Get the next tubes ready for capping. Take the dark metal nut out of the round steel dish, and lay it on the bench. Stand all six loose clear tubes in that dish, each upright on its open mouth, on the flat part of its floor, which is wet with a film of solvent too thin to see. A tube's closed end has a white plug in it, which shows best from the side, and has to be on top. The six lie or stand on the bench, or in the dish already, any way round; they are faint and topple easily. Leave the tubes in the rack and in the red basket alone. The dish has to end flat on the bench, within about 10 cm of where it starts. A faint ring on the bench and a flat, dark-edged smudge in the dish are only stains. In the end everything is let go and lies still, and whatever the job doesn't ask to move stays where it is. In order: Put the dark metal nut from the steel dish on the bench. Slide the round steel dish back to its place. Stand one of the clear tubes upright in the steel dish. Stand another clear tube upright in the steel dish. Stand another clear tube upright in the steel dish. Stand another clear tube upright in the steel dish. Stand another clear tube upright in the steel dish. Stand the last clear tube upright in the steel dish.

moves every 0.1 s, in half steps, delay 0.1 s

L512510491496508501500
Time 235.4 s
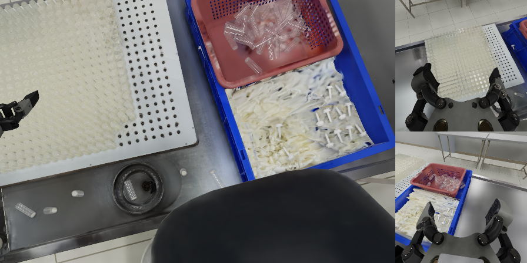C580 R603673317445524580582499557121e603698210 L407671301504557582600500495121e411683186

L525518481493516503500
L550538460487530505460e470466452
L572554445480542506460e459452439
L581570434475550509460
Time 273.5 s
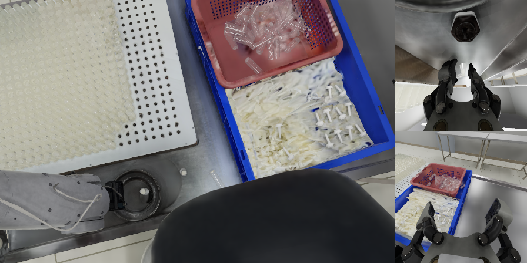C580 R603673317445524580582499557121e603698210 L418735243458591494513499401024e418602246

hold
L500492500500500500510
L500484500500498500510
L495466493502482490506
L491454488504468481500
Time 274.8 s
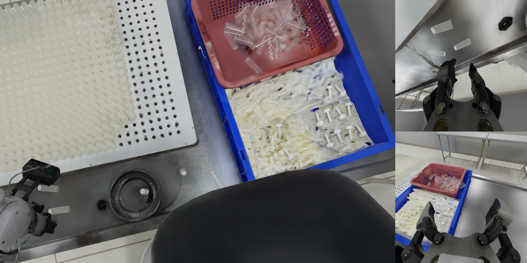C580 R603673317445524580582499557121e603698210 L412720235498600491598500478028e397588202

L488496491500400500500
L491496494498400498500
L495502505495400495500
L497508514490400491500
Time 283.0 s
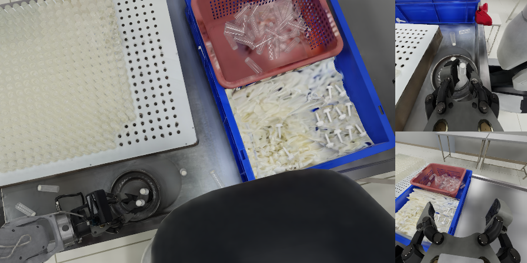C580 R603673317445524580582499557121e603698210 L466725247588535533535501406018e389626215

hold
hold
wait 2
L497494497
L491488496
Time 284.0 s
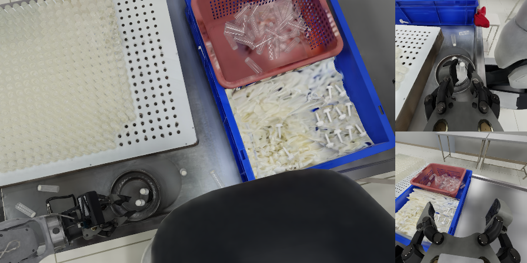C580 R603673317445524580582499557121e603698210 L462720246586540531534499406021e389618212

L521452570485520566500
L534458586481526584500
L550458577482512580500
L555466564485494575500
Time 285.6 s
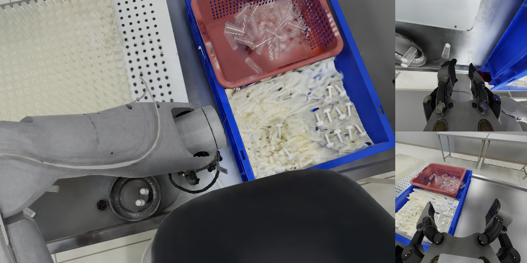C580 R603673317445524580582499557121e603698210 L502720263510598482591498541026e440604257

L508512502498484502500
L497504503
L497500503
hold
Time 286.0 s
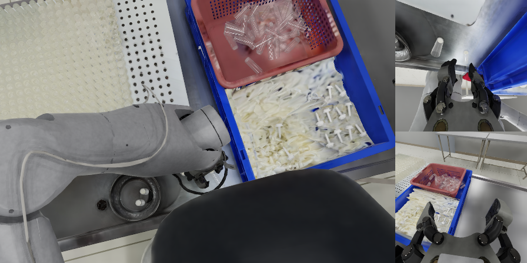C580 R603673317445524580582499557121e603698210 L505723263513597481586499552026e445604258

hold
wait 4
L500508500
L502516500
L508534500500498500500
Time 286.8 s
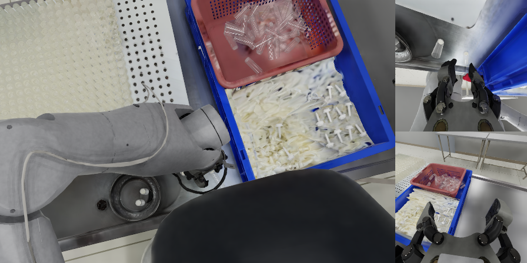C580 R603673317445524580582499557121e603698210 L505723263512597481586499551026e445604258

L512546501e534524512
L511548498500496502500e536524512
L506542499
L506530499
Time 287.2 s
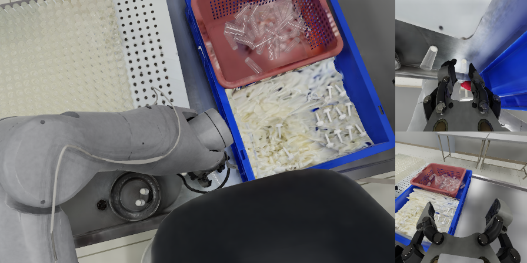C580 R603673317445524580582499557121e603698210 L507731264512598482585499553026e450608260

L504518499
L502508500
L500504502
hold
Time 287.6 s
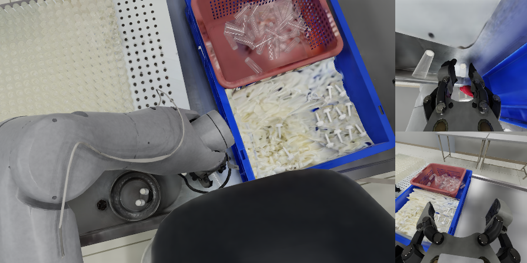C580 R603673317445524580582499557121e603698210 L508735264512598482585500553026e452611261

hold
hold
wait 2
L500500500500500498481
L500500500500500498481
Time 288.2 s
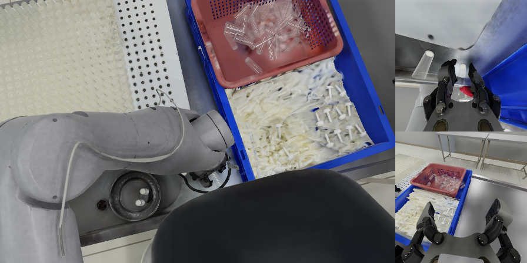C580 R603673317445524580582499557121e603698210 L508735264512598482585499553022e452611261

L500500498498500500489
L501500496498500500495
L500500500500500500495
L500500500500500500495
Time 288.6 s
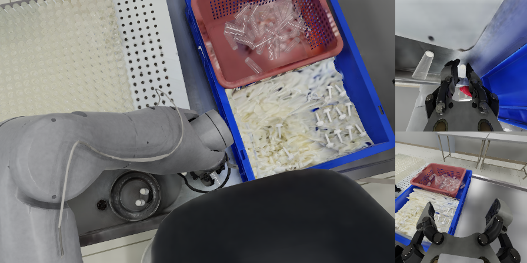C580 R603673317445524580582499557121e603698210 L508735264512597481585499553013e451611261

L500492500
L500484500
L498464502502504500490
L495448503504508501490
L477442511511532505490
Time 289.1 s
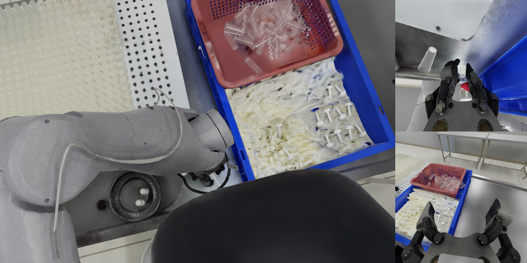C580 R603673317445524580582499557121e603698210 L507731263511598482586500551013e451607260

L457440517519554508490e509424471
L442442521529574507490e503412460
L427446524539590507490
L435456514545590502490
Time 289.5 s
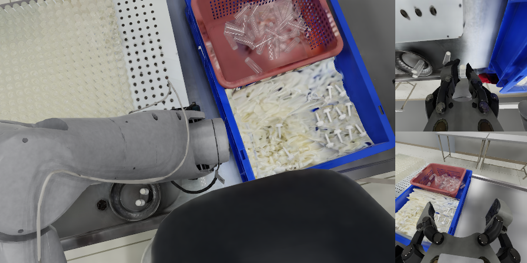C580 R603673317445524580582499557121e603698210 L498719267502600496600498508013e450593254

L449464507548586495490
L457472498551584483490
L464476494549582474490
L460482489542570469490
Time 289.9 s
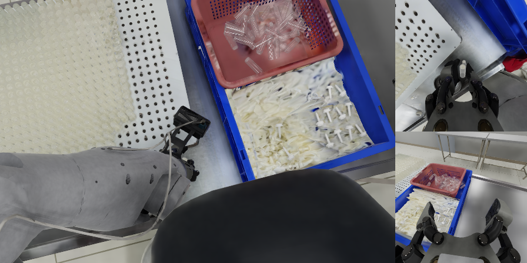C580 R603673317445524580582499557121e603698210 L490712271521593528582499443013e443582245

L454486487537560465490
L425492477537542455490
L404498463538530441490
L378510449536514434490e341632486
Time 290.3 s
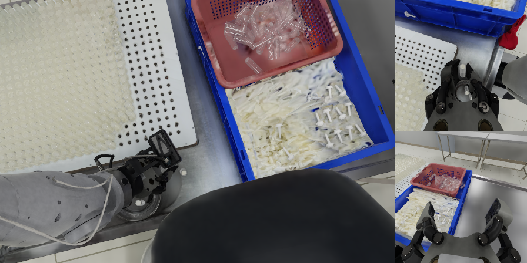C580 R603673317445524580582499557121e603698210 L483707268563568538550501414013e428586241

L366518442534504434490e337662458
L391544454521498452490
L427562471515498469490
L467556484508500483490
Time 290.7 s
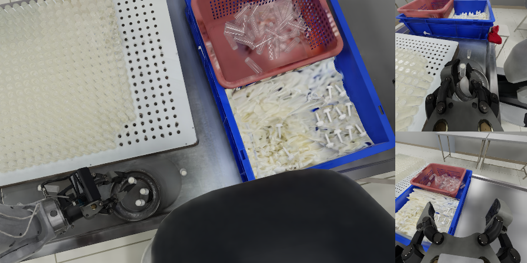C580 R603673317445524580582499557121e603698210 L463709260585530544546501411013e403611237

L485552493e469558466
L498524500e476524470
L497506505
hold
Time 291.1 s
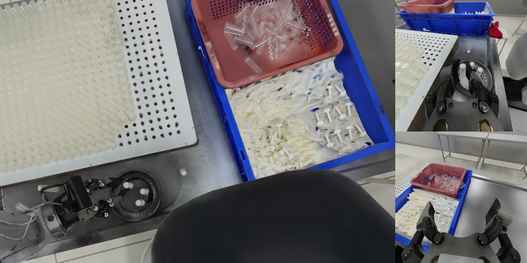C580 R603673317445524580582499557121e603698210 L459718258587522545546500411013e397625232

hold
hold
L502506500500506502490
L504508501500512502490
L511514505502518500490
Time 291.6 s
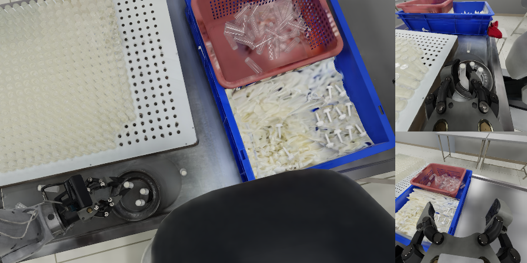C580 R603673317445524580582499557121e603698210 L459718258588522542543500410013e398626232

L515520506502522498490e503522505
L514520503500518500490e497522495
L505518507502510500490
L503512503
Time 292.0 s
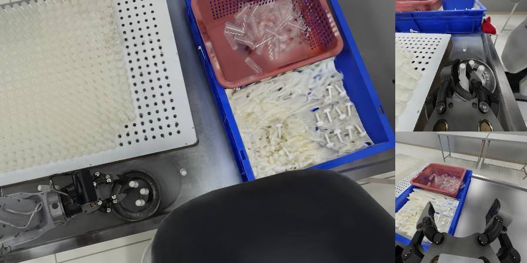C580 R603673317445524580582499557121e603698210 L462722258593522531531501405013e399629234

L504508501
Le492504488
Le491502488
hold
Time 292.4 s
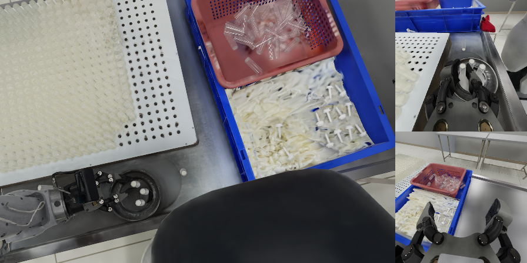C580 R603673317445524580582499557121e603698210 L462723258593522529530501404013e399631234

hold
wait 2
L498500500500500500514
L498502500500500500507
hold
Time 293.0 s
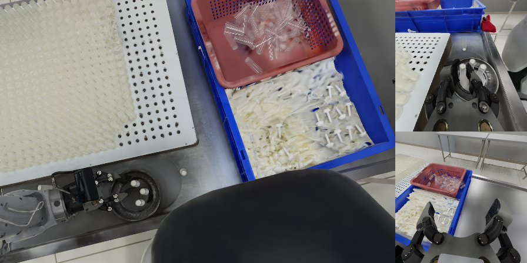C580 R603673317445524580582499557121e603698210 L462723258593522529530501405018e398631233

hold
hold
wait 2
L494494499
L488490497
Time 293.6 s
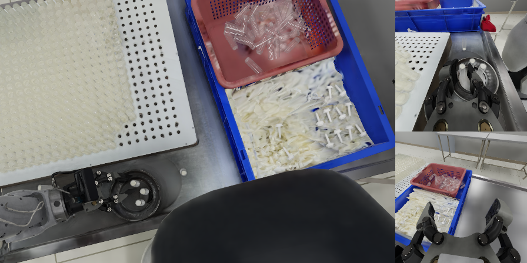C580 R603673317445524580582499557121e603698210 L462723258593522529530501405019e398630233

L471484491498504508500
L456482486494508515500
L430488482491518539507e493410478
L413496476488528559507e511382486
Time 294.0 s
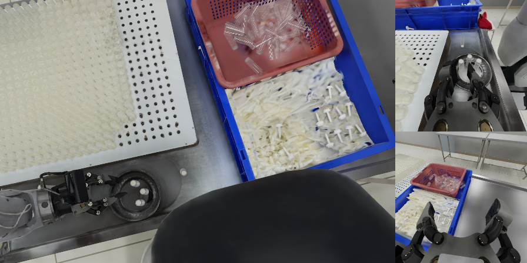C580 R603673317445524580582499557121e603698210 L455721255592532523524500403020e398622232

L400494481495534575500
L392498477497542585500
L389498474500542588500
L389498474506542588500
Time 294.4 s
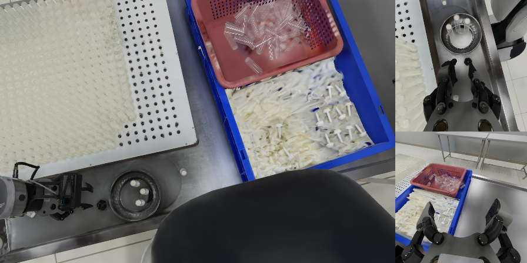C580 R603673317445524580582499557121e603698210 L434723249563578499497501400026e407598233

L392498471513542585500
L392498469520542585500
L401498467523538579500
L411496467525536571500
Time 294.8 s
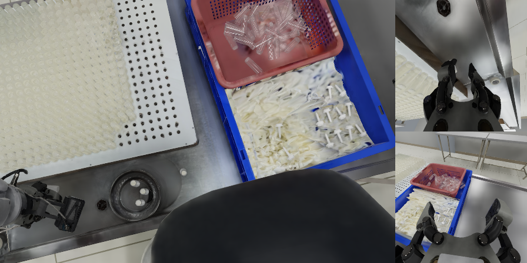C580 R603673317445524580582499557121e603698210 L410724244503600500466501406026e424583237

L439498472517526549500
L466502470510514529500
L483502486505506513500
L497502487
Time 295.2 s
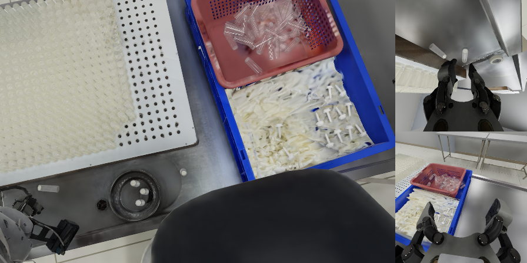C580 R603673317445524580582499557121e603698210 L398724241472595516451500413026e430585243

hold
hold
L498506498
L498514498
L498530502500502500500
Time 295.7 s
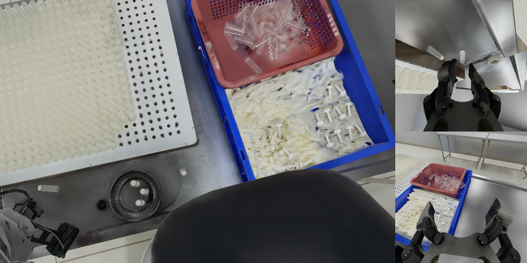C580 R603673317445524580582499557121e603698210 L397725240472595515451499413026e429587244

L500542502
L500542498
L500538498500502500500
L500526500
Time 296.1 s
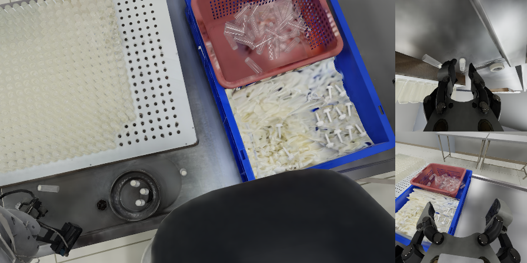C580 R603673317445524580582499557121e603698210 L397732240472595515449499414026e426594247

L502516500
L502508502
L500502502
hold
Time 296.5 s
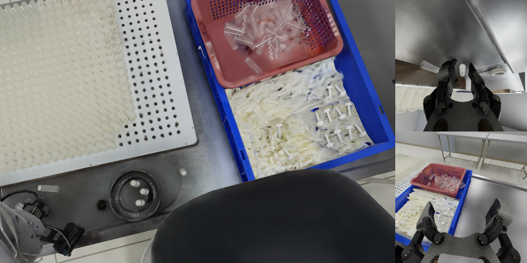C580 R603673317445524580582499557121e603698210 L397735240472595515449499414026e425598249

hold
L500500502502500500481
L500500502502500500481
L498500498500500500489
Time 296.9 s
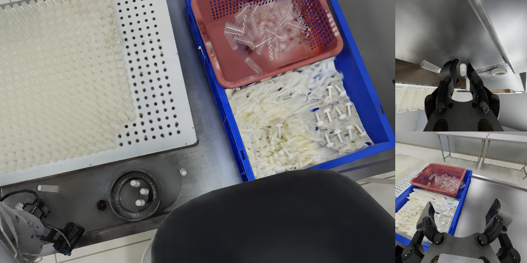C580 R603673317445524580582499557121e603698210 L397735240472595516449499414016e425598249

L500500498500500500495
L500500500500500500495
L500500500500500500495
L504490501498498498490
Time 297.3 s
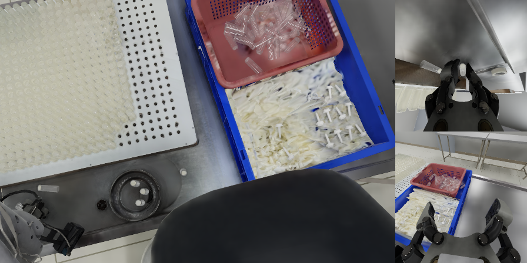C580 R603673317445524580582499557121e603698210 L397735240472595516449499414013e425597248

L508482502497496495490
L531462507489480477490
L557446513483466459490
L580432535485450441490
